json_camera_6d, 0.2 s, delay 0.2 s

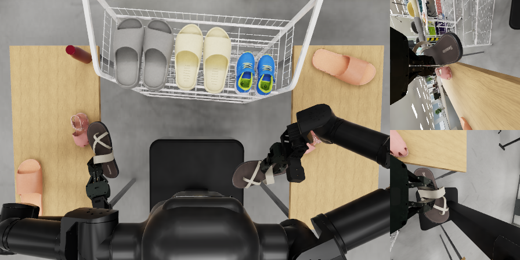R 288 164 1074, -16 57 81, -99 -11 -12, 24. L -408 114 1110, -28 -85 44, -96 21 -20, 2. Camera 1109, -1 6 -100
{"right": {"position": [0.288, 0.164, 1.074], "rotation": [-0.018, 0.814, -0.581, -0.987, -0.106, -0.117], "gripper": 0.024}, "left": {"position": [-0.408, 0.114, 1.110], "rotation": [-0.083, 0.479, 0.874, -0.957, 0.206, -0.204], "gripper": 0.002}}

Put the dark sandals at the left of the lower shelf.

{"right": {"position": [0.259, 0.129, 1.109], "rotation": [-0.299, 0.773, -0.559, -0.920, -0.388, -0.044], "gripper": 0.000}, "left": {"position": [-0.370, 0.069, 1.138], "rotation": [-0.146, 0.473, 0.869, -0.957, 0.156, -0.245], "gripper": 0.000}}
